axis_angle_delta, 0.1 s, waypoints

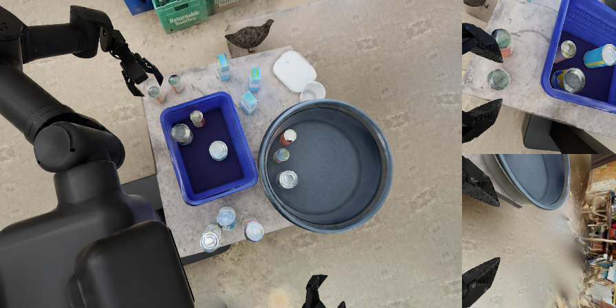R 482 -348 205, 78 19 -59, 25 -97 1, 95. L 57 536 118, 9 -33 -94, -96 -28 0, 73. Camera 239 81 1113, 4 11 -99, 95 -30 1

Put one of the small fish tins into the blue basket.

left position: 0.0 0.6 -0.7; rotation: -0.02 -0.02 1.00 2.7; gripper: 7.2
